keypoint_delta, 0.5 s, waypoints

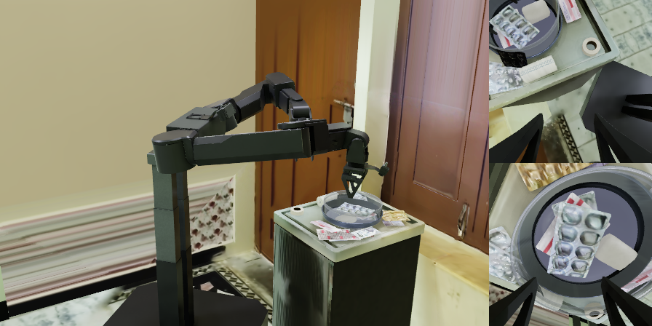R 358 722 1706, -6 100 -4, -36 -6 -93, 70. L 211 662 1869, 7 82 -56, -99 -1 -13, 54. Base. Camera 804, 0 34 94, 100 0 0

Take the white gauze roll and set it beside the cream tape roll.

R498484492464499494523497491 L500500500505500501496500500 B500500500
